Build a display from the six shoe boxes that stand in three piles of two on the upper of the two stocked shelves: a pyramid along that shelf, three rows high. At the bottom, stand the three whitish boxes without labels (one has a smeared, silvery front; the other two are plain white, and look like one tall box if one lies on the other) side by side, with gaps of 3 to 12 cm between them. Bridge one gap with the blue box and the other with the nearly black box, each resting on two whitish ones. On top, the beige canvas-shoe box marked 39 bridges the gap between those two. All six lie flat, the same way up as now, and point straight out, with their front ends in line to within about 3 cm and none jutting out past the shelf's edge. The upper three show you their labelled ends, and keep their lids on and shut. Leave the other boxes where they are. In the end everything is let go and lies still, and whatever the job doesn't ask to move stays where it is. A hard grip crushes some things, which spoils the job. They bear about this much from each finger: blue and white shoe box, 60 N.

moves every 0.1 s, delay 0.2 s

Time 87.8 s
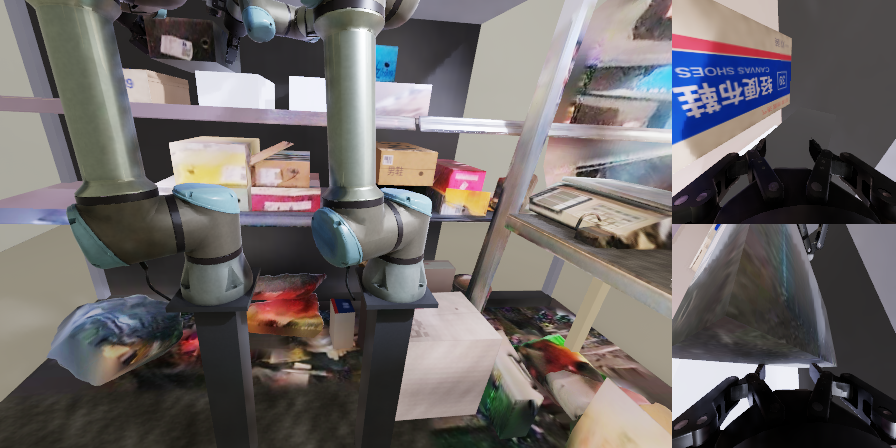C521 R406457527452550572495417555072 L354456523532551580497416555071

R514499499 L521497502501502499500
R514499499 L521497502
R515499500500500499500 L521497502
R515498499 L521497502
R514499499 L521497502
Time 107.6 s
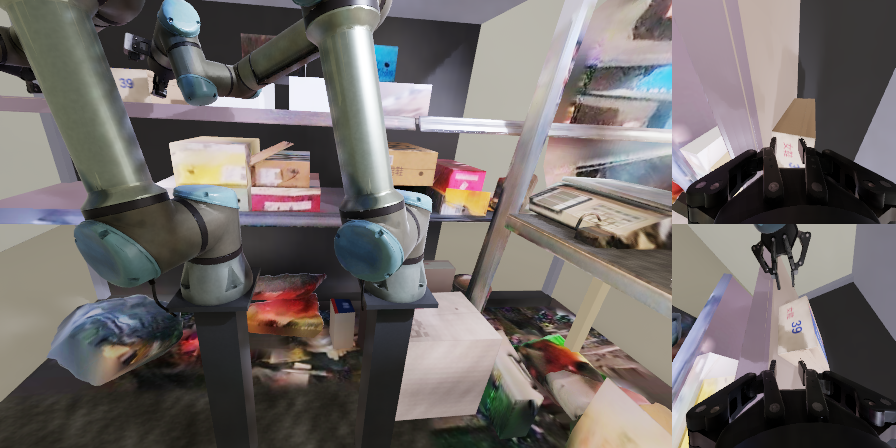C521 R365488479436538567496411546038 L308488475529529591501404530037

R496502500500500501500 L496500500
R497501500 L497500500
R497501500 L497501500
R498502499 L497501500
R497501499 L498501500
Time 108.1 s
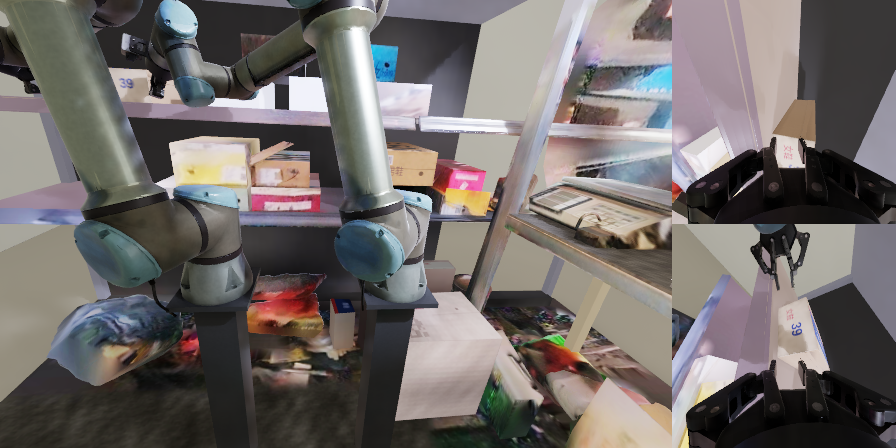C521 R363488479436537567497411546038 L306488475529528591500404530037

R498501500 L498500500500500499500
R497501500 L497500500
R498502500 L497500501
R497501500499500500500 L497500500
R497501500 L498501500
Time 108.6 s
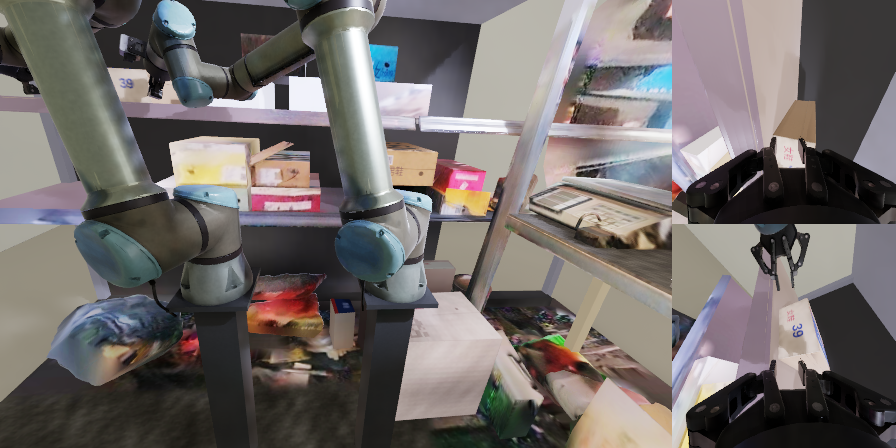C521 R362489479436537567497411546038 L305488475530528591499404530037

R497501500 L497501500
R498502500 L497501501
R498501500 L497500501500499499500
hold
hold
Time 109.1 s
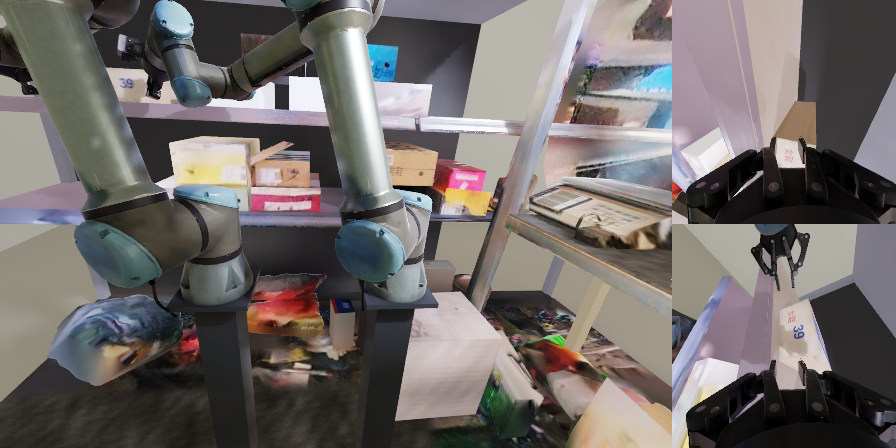C521 R361489479436538567497412547038 L304489476530528591499404530037

hold
hold
R499501506500501500500 L500501506
R499501511501502500500 L501501512500501500500
R499500516501503499500 L501501517500502499500
R499500516501503499500 L501500517
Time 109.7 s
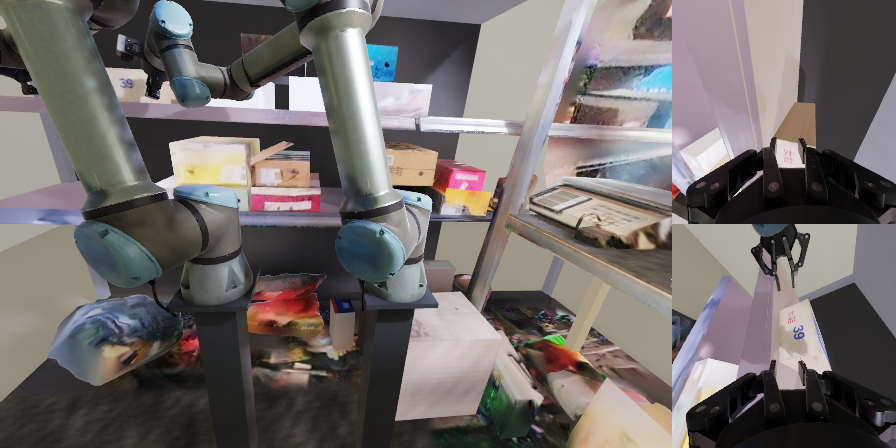C521 R360489480436538567497412547038 L304489477529528592498404529037

R499500517501503498500 L501500517500502499500
R499501516502502499500 L501499517
R499500516502502498500 L501500518
R499500515501502499500 L501500517499501500500
R499499516501503499500 L501500517
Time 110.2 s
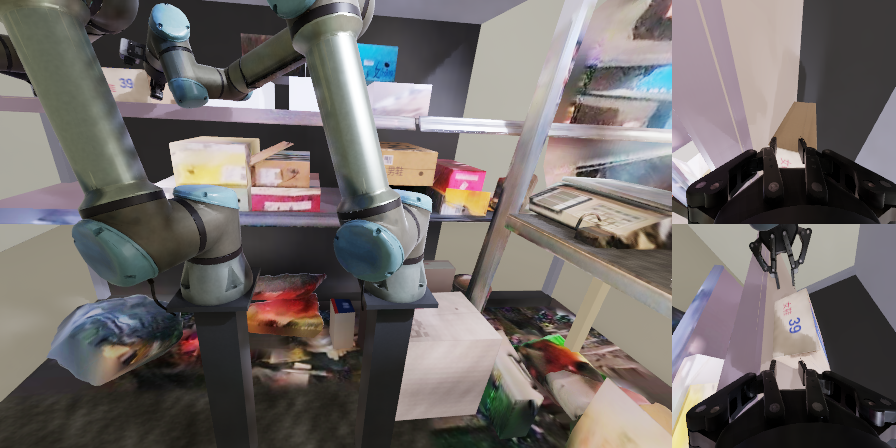C521 R360490487440537571497411545038 L304489484532527591498404529037

R499500516 L500499517499502500500
R499500516501502499500 L501500518
R499500516501502499500 L501500518
R498500515501502498500 L501500517
R498500516501502499500 L500500517
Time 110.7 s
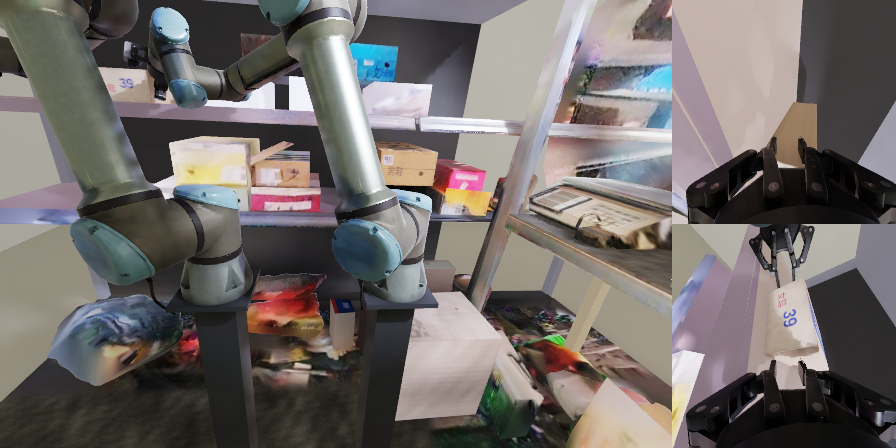C521 R359489493443537573498410544038 L304489491534528590499405530037

R498500516501502499500 L500499518500501499500
R499500515501502499500 L501500517
R499500515501502499500 L501499517
R499500515501502499500 L501500516
R499500516 L500499518
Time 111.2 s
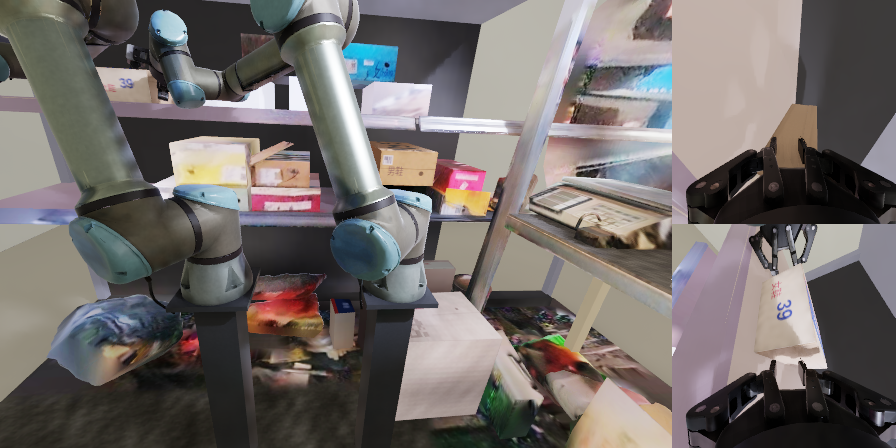C521 R358489500445537575498410543038 L305489499535528590498405530037

R499500516501502499500 L500500518500501500500
R499500516 L501499518
R498500516501502499500 L501500517
R499500516 L501500517
R499501515501502499500 L500500517499501500500
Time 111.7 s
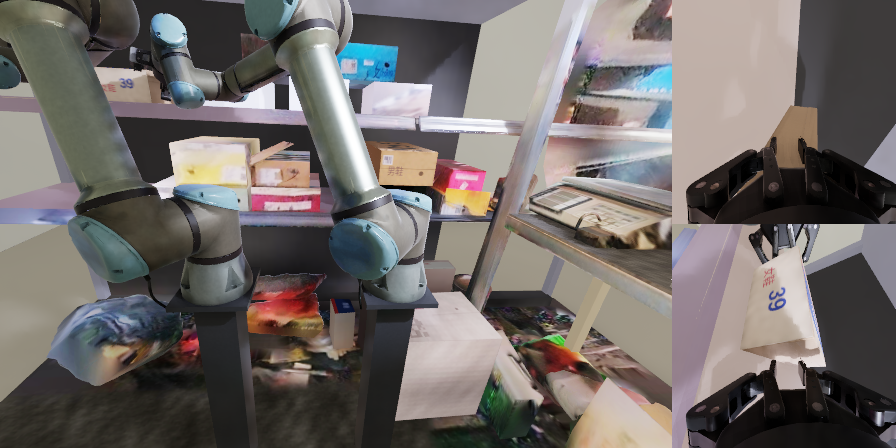C521 R357489507448536577498409542038 L305489506535528589498405530037

R499501515 L500499517
R499500514502502499500 L500499516
R499500514 L501500515
R499500513 L501500514
R499500512 L501500513
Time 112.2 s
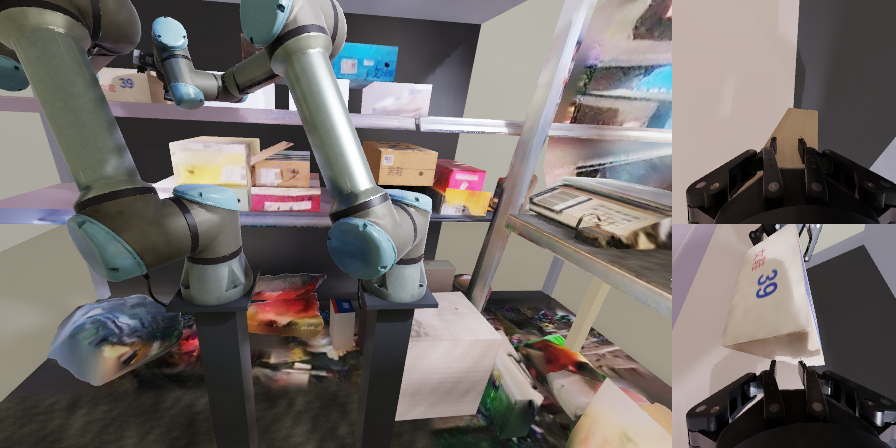C521 R357489513450536579498408540038 L305489513536528589498405531037

R500500507 L500500508
R498500503500502500500 L503499504500500498500
R495500500500504502500 L506499501500500497500
R493501499500503502500 L508499502501501497500
R493501498 L507498502
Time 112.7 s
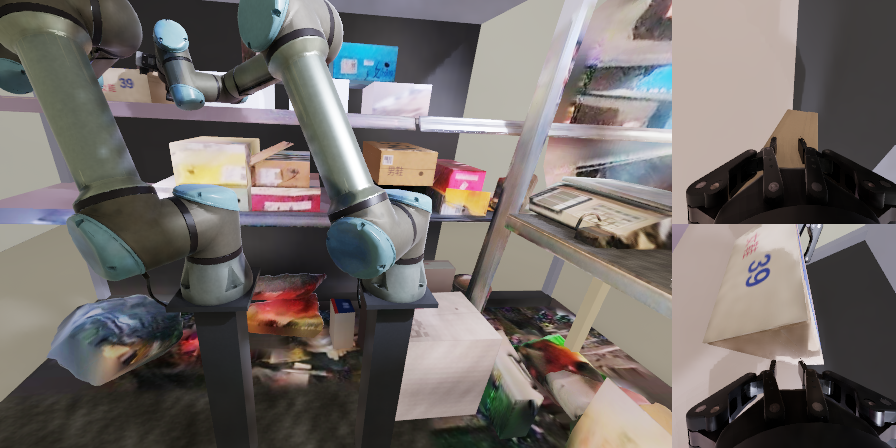C521 R356489516452535580499408540038 L305489517537528589497405531037

R495501498 L506497502
R496500498 L504499501
R497499497 L504497501
R497498497 L504495502
R497492497 L504489502
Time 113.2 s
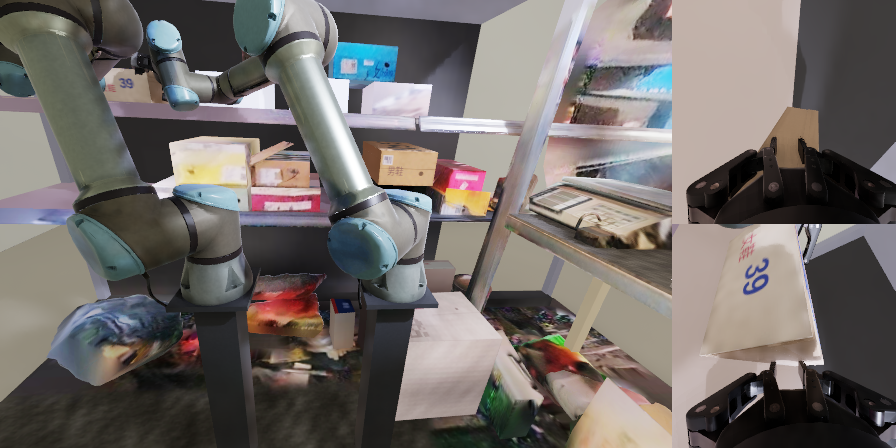C521 R354490516453534581501408539038 L307489517537527589495405531037

R498486497 L504483502
R498481497 L504478501
R498485497 L504483501
R498491497 L504489501
R498496497 L504494501
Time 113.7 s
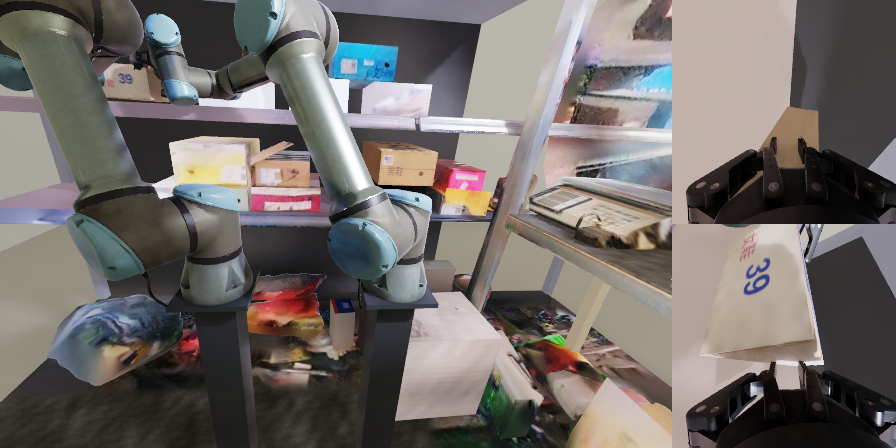C521 R354486516453535581500408540038 L307485517537527589495405531037

R498496497 L504494501
R498496497 L504495501
R498496497 L504495501
R498496497 L504495501
R498496497 L504495501
R498496497 L504495501
R498496497 L504495501
R498496497 L504495501
R498496497 L504495501
R498496497 L504495501
R498496497 L504495501
R503495497 L510493501501502500500
R509494497 L516492502
R514493498 L521491502
R514493498 L520492503
R512490498 L518489501
R511488497 L517486501
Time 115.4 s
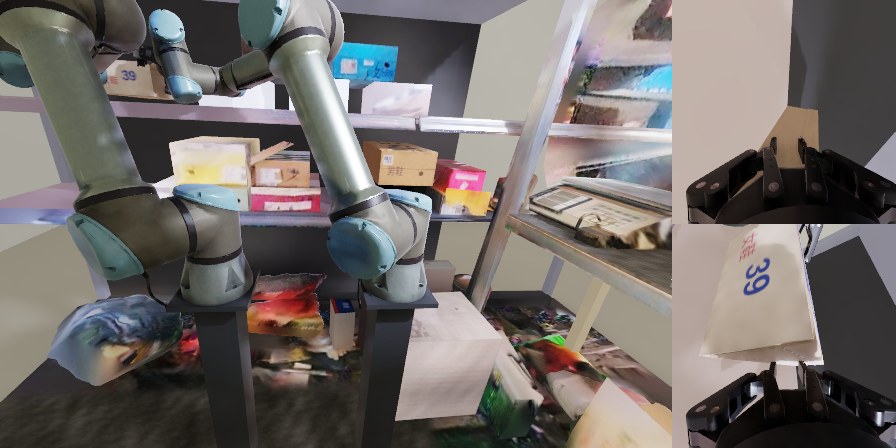C521 R358484516453535581501408540038 L310484517538527588495405531037

R510485497 L516484500
R510486496 L517484501
R509486497 L516485501
R509486496 L515484500
R508485496500498500500 L514483500
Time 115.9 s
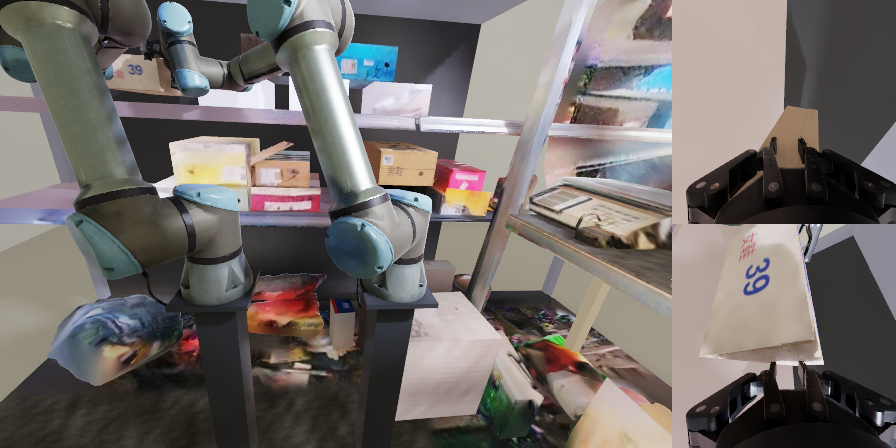C521 R363480516453535581501408540038 L316479517538527588495405531037

R508484495 L515482499
R508484496500498501500 L515483499500502500500
R508485495 L515483498
R508484495500497501500 L514482499
R508483495 L515481499
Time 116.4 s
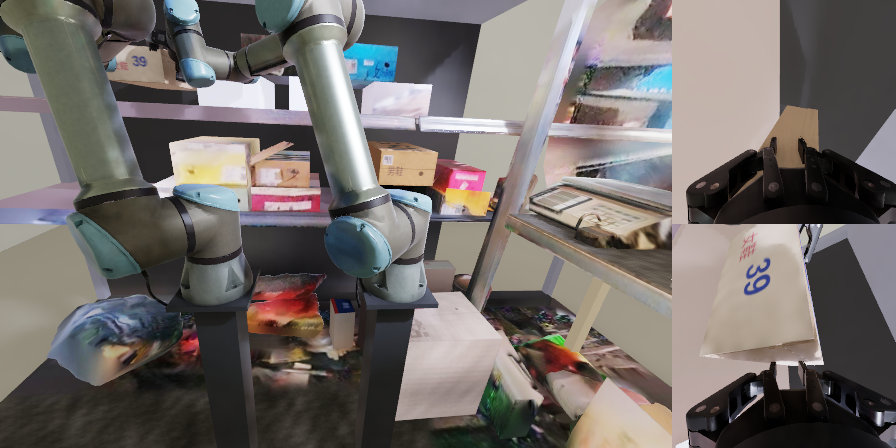C521 R368474515453535581500408540038 L320474516539527588495405531037

R507485496 L514483500
R507486495 L514484499
R508487495500498501500 L515485498
R509487494500497501500 L516484497
R510486494500497502500 L517484498
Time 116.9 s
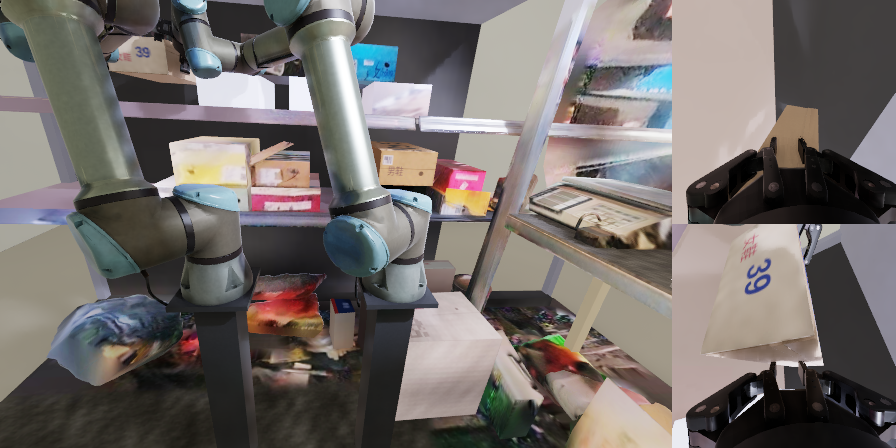C521 R372468515451535580500408540038 L325468515539527588496405531037

R510486494500497501500 L517484498501501499500
R510486494 L517484498
R509486495500498501500 L516484498
R509487495501498501500 L516484498
R509488495500497501500 L517486498
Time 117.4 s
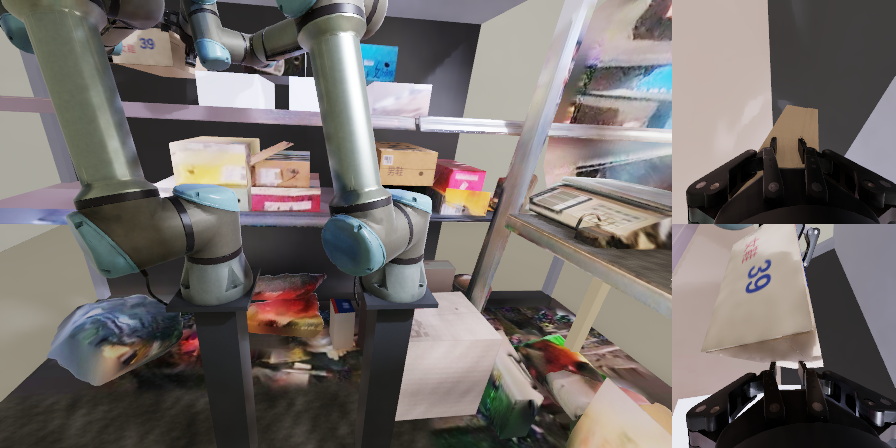C521 R377463513449534579500408540038 L330462514539527588495405531037

R511488494500497501500 L518486497
R511489494500497502500 L518486497
R511489493501497502500 L518486497501502500500
R511488494501497501500 L518486497
R511488494 L519486497
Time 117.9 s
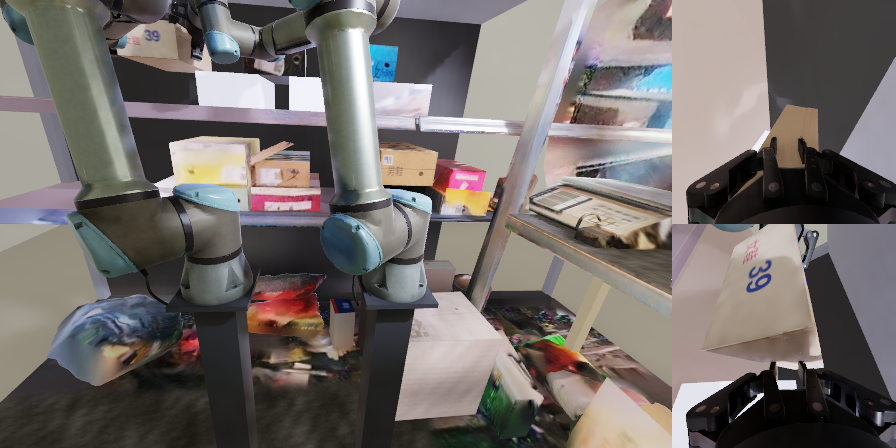C521 R383458512446533578500408540038 L335458512539527588495405531037

R512488495500497501500 L519486497
R510490494500497501500 L517487498
R510489494500497501500 L517487498
R510489494500498501500 L517487497
R511489495500497501500 L518486497
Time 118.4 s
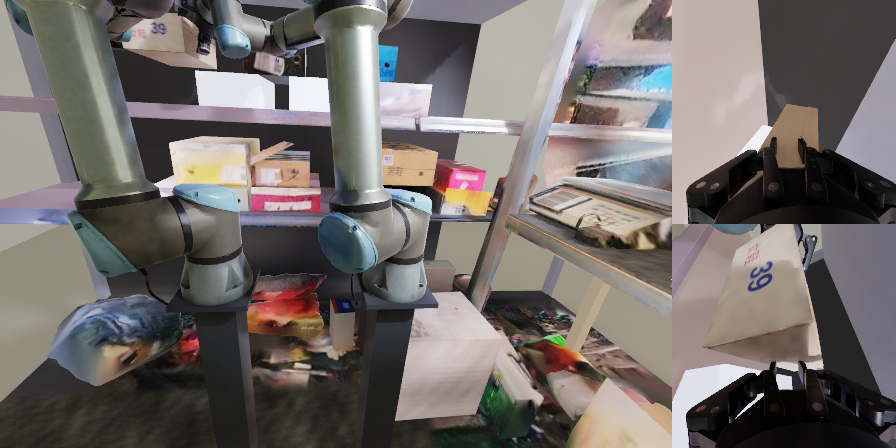C521 R388454511444533576500408539038 L341453511540526588495405531037

R511488495500497502500 L519486497
R511488495500497501500 L519486498
R512488494500497501500 L519486497
R511488494500497501500 L519486497
R511489495500497501500 L518487497501502500500
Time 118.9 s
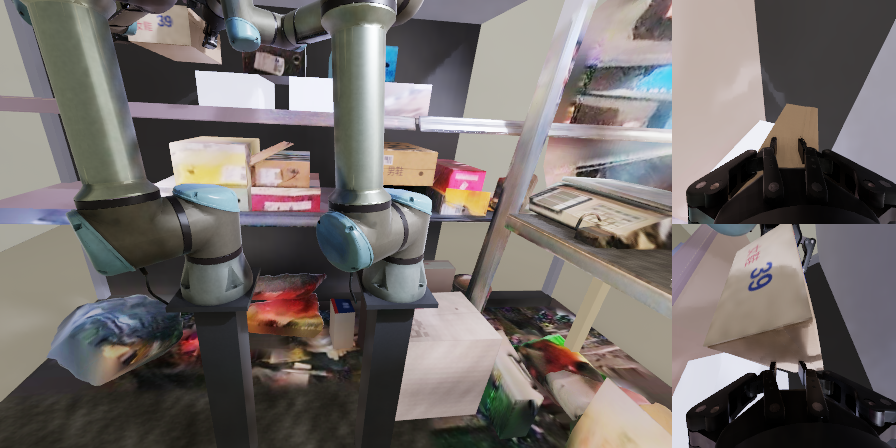C521 R394450510442532575500408540038 L347449510540526588495405531037

R510489495500497502500 L517487498
R510488495500497501500 L518486498
R511487495501497501500 L518484498
R510487495501497501500 L517485498
R511487495501497502500 L518485498
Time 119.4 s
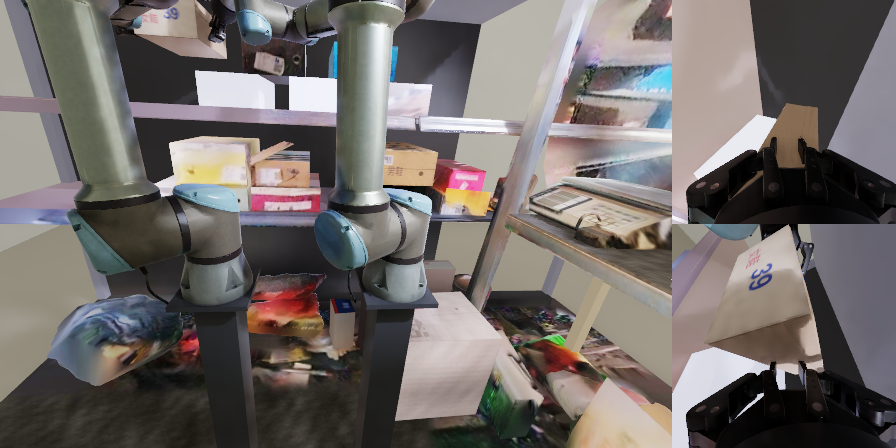C521 R399445509439532573500408540038 L352445509541526587495405531037

R511487495500497502500 L518484497
R511487495500497501500 L518485497
R509488495500497501500 L517486498
R510489496500497501500 L517487498500502499500
R511489497500497501500 L518487499
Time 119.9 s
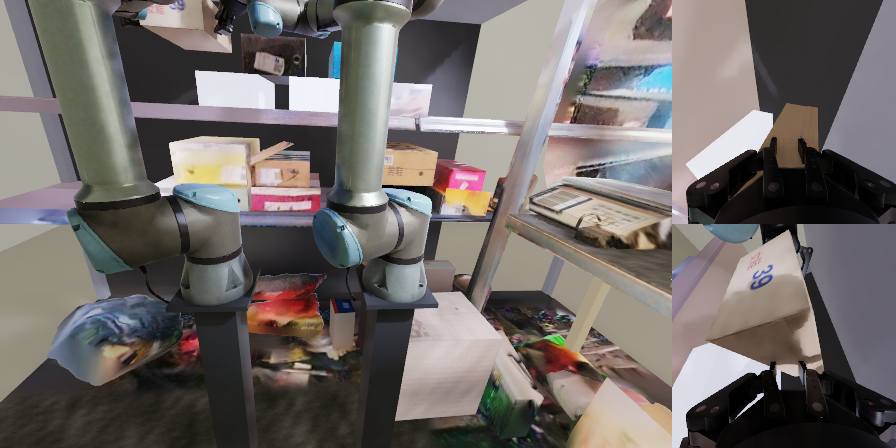C521 R405440508436530571500408540038 L358439508541526587495405531037

R513489497500496501500 L520486498
R513490497501497501500 L520486498
R512490496500497501500 L519488498
R512490496500497501500 L519488499
R511490497500497501500 L518488499
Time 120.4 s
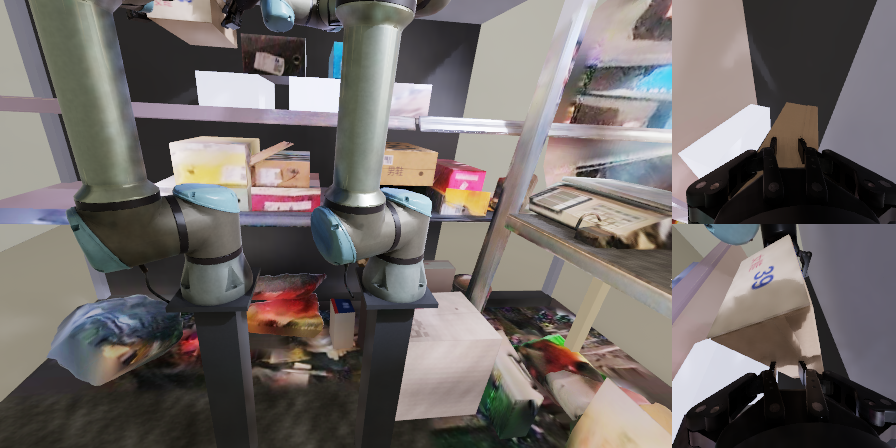C521 R411436507433530569500408540038 L364435507542526587495405531037

R512491497501497502500 L519490499
R513494498501497501500 L520492499501502500500
R515496498500497501500 L522493500
R514495498500496501500 L521493500
R514496498500497502500 L521494500
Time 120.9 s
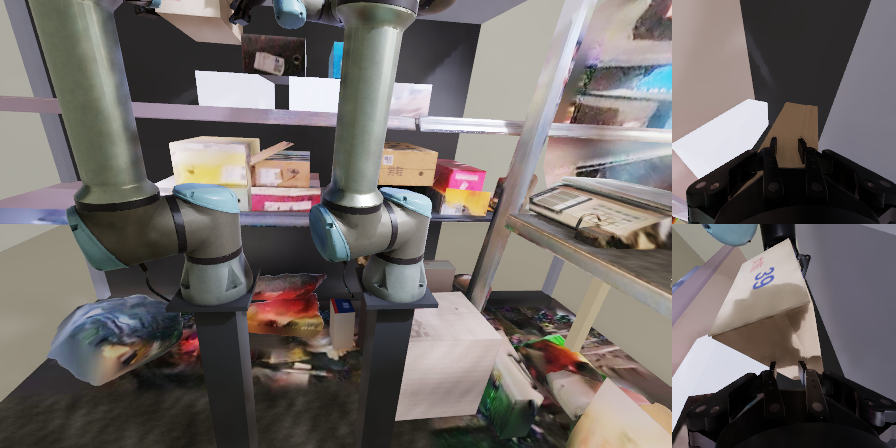C521 R417433508431529566500408540038 L370432507543526587495405531037

R514495498501497502500 L521494500
R514495498501497501500 L521494500501502500500
R514496498501497501500 L521495500
R514497498 L521496500
R515498498500498501500 L522497500501502499500
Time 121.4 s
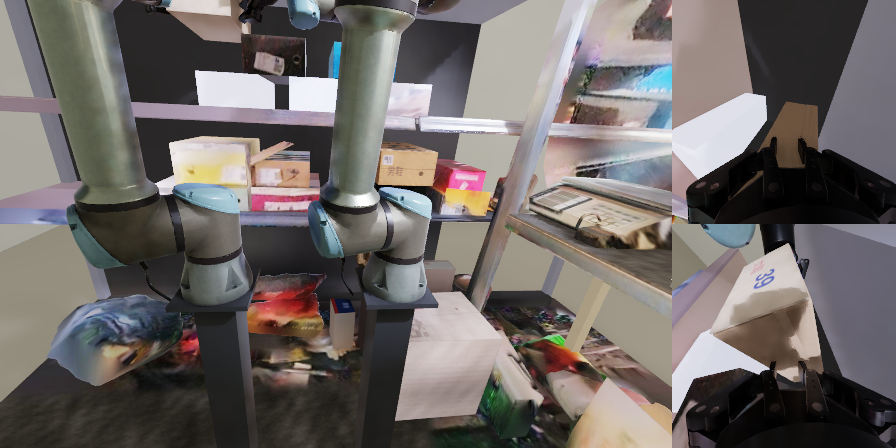C521 R424432508428528564500408540038 L377431508543526586495405531037

R515498498 L522496500
R515498498500497501500 L522497500
R515498498501497501500 L522496500500502500500
R514498498501497501500 L521497500
R514498498 L521497500
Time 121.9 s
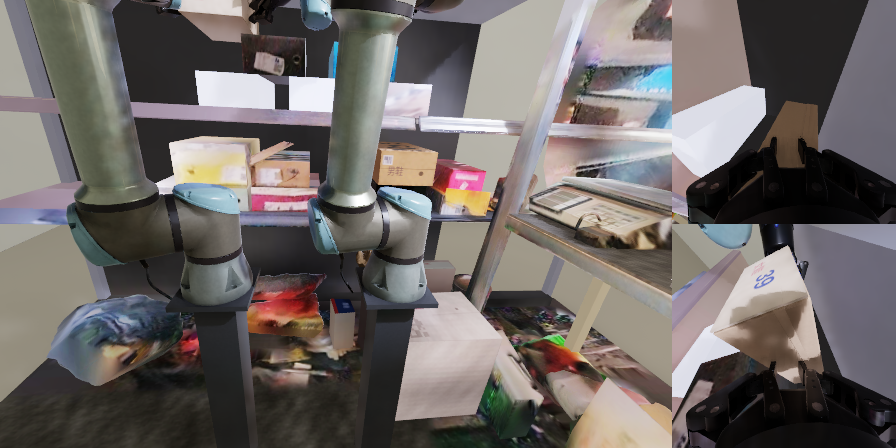C521 R432432509427527562500408540038 L385431508545525586495405531037

R514498498 L521497500501502499500
R515498498500498501500 L522497500
R515498498 L522497500
R515499498 L522497500501502500500
R514498498501498500500 L521497500
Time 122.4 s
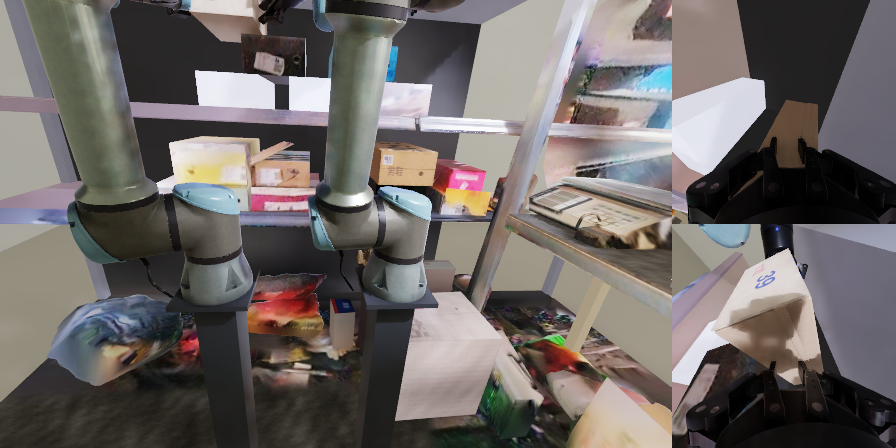C521 R439431510425526561500408540038 L392431509546525585494405531037

R514498498 L521497500
R515498498 L521497500500502500500
R514498497500498501500 L521497500
R514498497 L521497500
R514498498 L521497499501502499500
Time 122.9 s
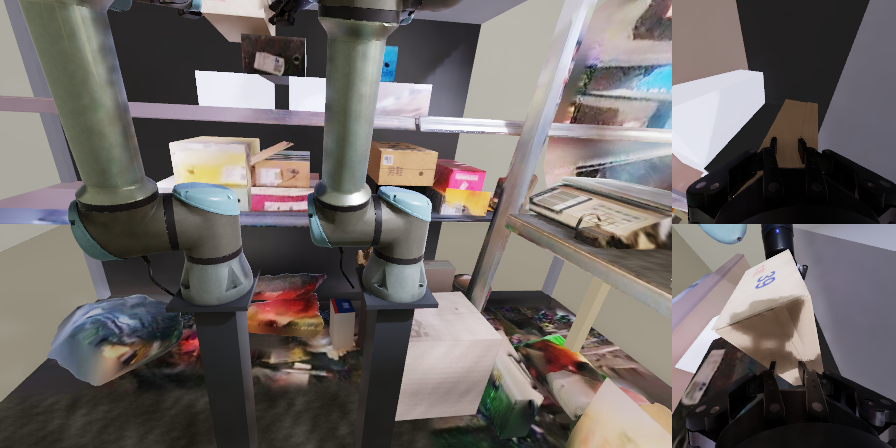C521 R446431510425526560500408540038 L400431510547525585495405531037

R514498498 L521497500
R514498498 L521498500
R514498498 L521498500
R515498498 L521497499
R515498498 L521497499
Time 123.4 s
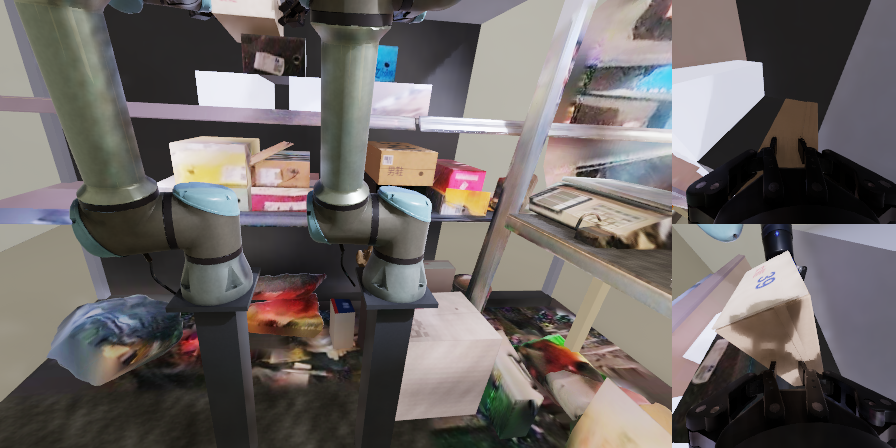C521 R454431511424526560500408540038 L407431510548525584495405531037

R514498498501498500500 L521497499501502500500
R513498498 L520498500
R513498498 L520498500
R514498497 L521498500
R514498498 L521498499
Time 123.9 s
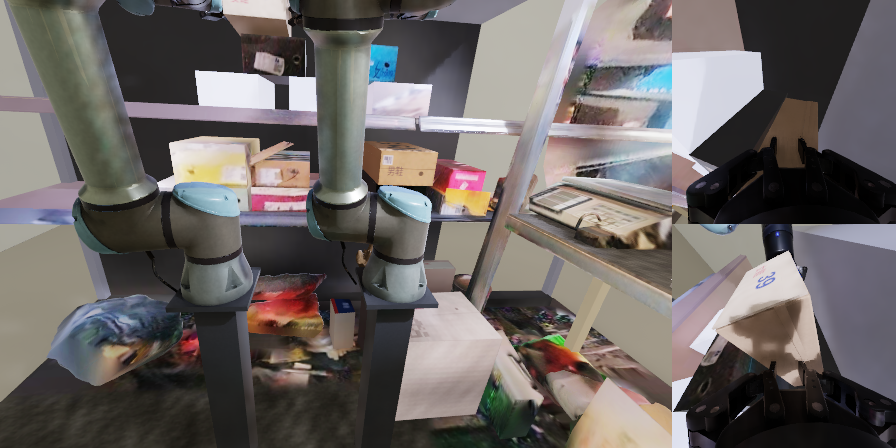C521 R461431512424526559500408540038 L414431511549525584495405531037

R514498498 L521497499
R514497498 L521497499
R514497497 L521498499
R513497498 L520498499
R513497498 L520498499500500500500
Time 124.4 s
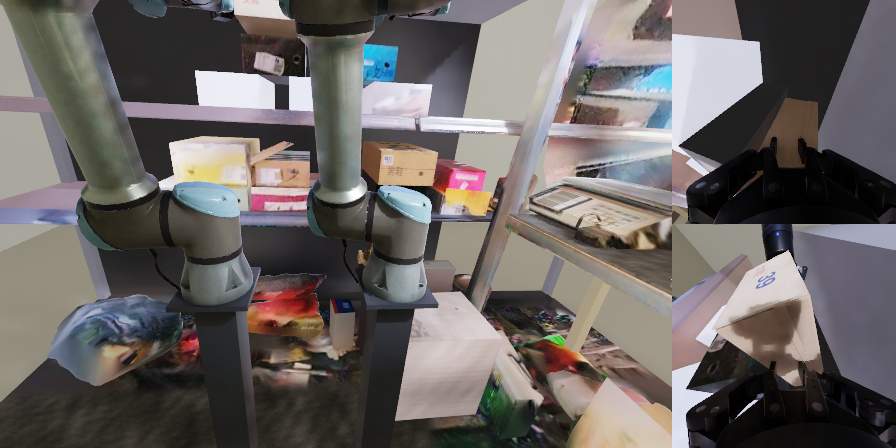C521 R468432512424526559500408540038 L422431512549525584495405531037

R514497498 L520498500
R514497497 L521498500
R514496498 L520498500500500500500
R514496498 L520498499
R514496498 L520498499
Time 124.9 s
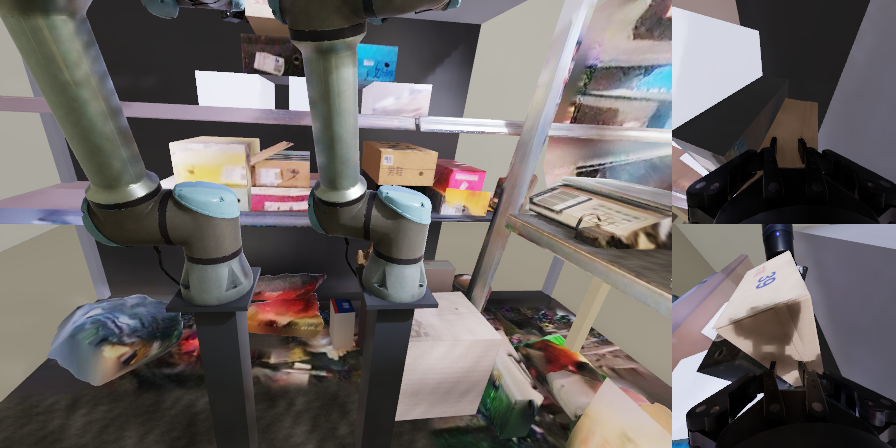C521 R476432513424526559500408540038 L429431512548525584495405531037

R514496498 L520499500500500500500
R513496498 L519498500
R513496498 L519498499
R513496498 L519499499
R514496499 L520499499
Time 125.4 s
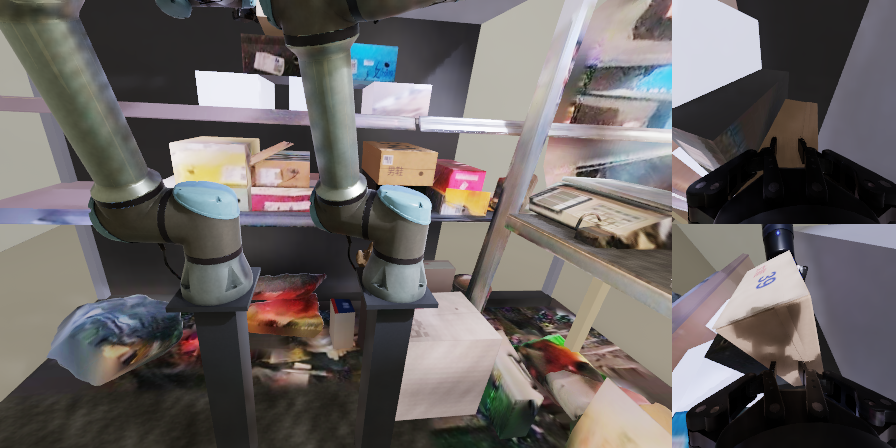C521 R483432513423526559500408540038 L436431513546526585495405531037

R513496499 L520498500
R513496499 L520499500501502499500
R513496499 L520499500
R514496499501498501500 L521499499
R513496499 L520498500
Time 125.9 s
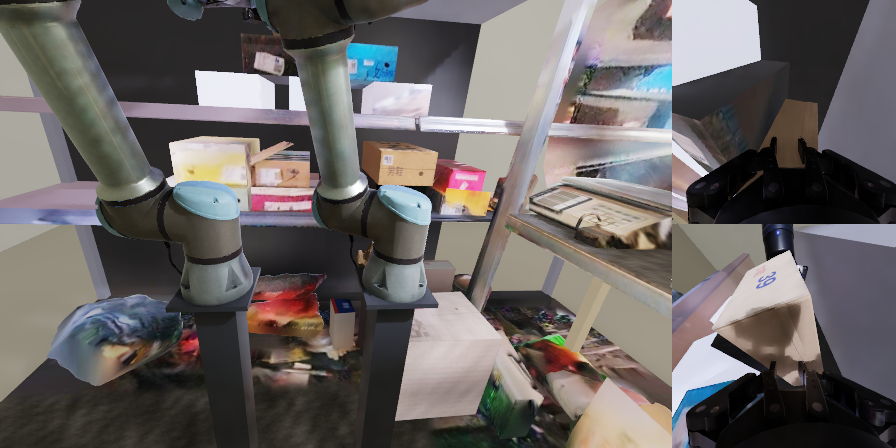C521 R490432514423526559499408540038 L444431513547525585495405531037

R513497499 L520499500500503499500
R513498500 L519500500500504498500
R512498500 L519500499500504498500
R511498500 L518500499500503499500
R509498500 L516500500500503499500
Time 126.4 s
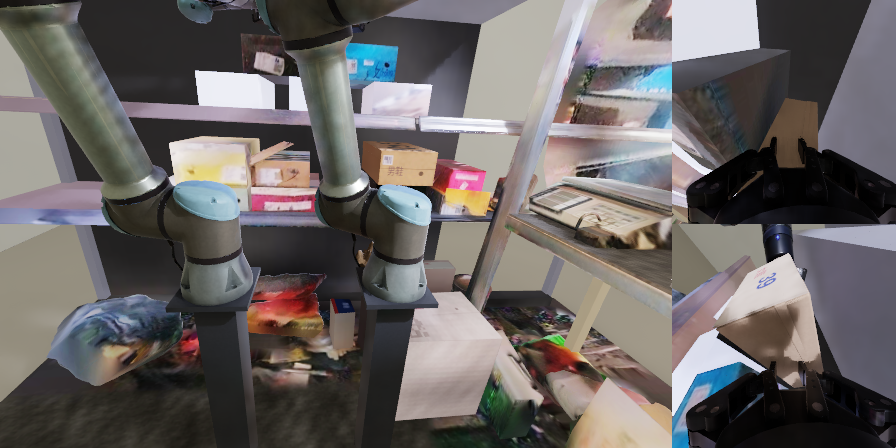C521 R497432514422526558500408540038 L451431514549525584495405531037

R508498500 L515500499501504499500
R508498500 L514500500501503499500
R507498499 L513500499500503499500
R506498499 L512499499
R505498499 L511499499500503499500
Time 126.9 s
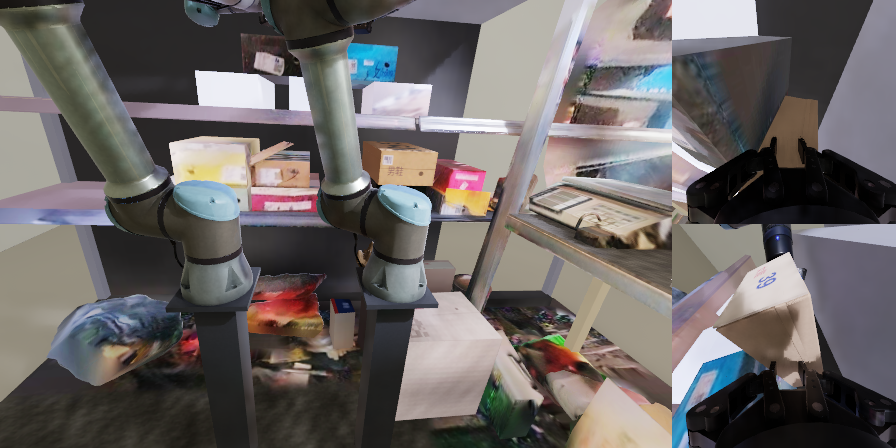C521 R502432515422526558500408540038 L456432514552524582495405531037

R504498500501499500500 L510499499
R503497500 L509498499
R501499500 L507500499
R500501499 L506502499
R499502499 L505503498
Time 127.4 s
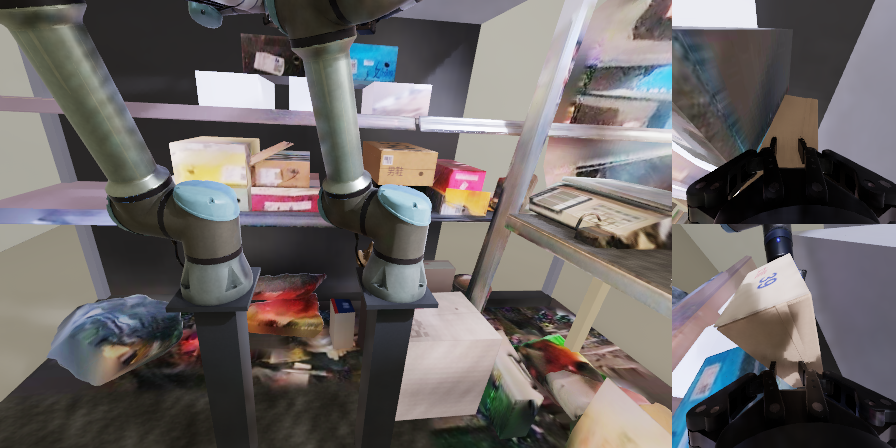C521 R505433515422525557499408540038 L459432515554524581495405531037

R499502498 L505503498
R499501498501499501500 L505502498
R498501498 L504502498
R498501499 L504502498
R498500499 L504502498
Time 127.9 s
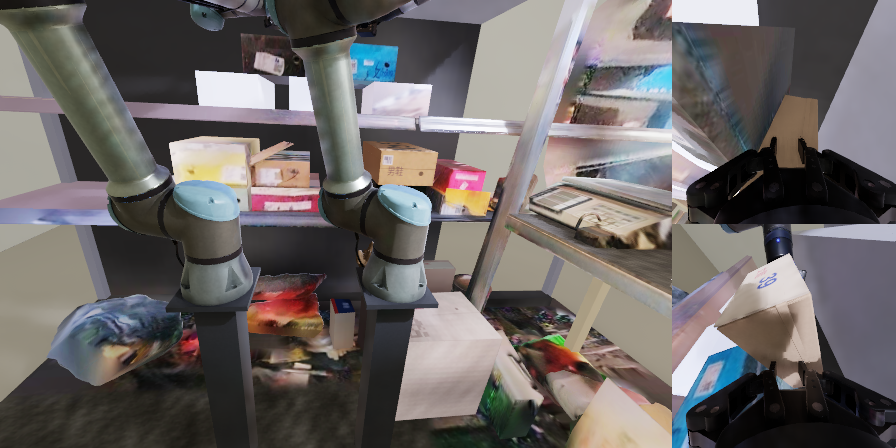C521 R506434515421525557500408540038 L459433515554524581495405531037

R498501498 L504502498
R498500498 L504501498
R498501498 L504502498
R498501499 L504502499
R498501499 L504502499
